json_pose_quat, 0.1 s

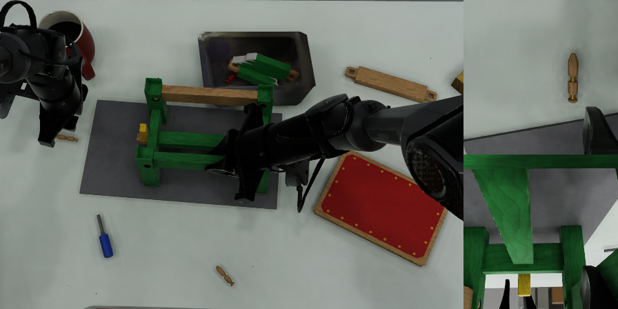R 343 54 88, 6 69 -72, -100 8 -1, 14. L 431 290 53, 8 5 -100, 97 -22 7, 23. Camera -23 23 955, 40 1 -92, 2 -100 0
{"right": {"position": [0.343, 0.054, 0.088], "rotation": [0.275, -0.632, 0.680, 0.249], "gripper": 0.014}, "left": {"position": [0.431, 0.290, 0.053], "rotation": [0.005, 0.781, 0.623, 0.048], "gripper": 0.023}}

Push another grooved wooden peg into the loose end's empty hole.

{"right": {"position": [0.338, 0.054, 0.085], "rotation": [0.269, -0.633, 0.682, 0.250], "gripper": 0.000}, "left": {"position": [0.415, 0.289, 0.041], "rotation": [-0.020, 0.770, 0.637, 0.024], "gripper": 0.024}}
